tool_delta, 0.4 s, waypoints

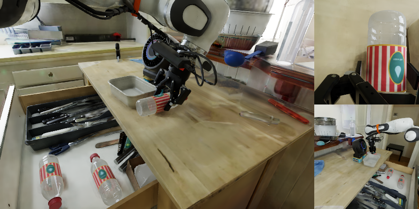R 23 282 538, -44 90 -8, -53 -19 82, 69. Camera 312, 2 47 88, 100 -4 0

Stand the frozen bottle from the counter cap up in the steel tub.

R489504502497496498501
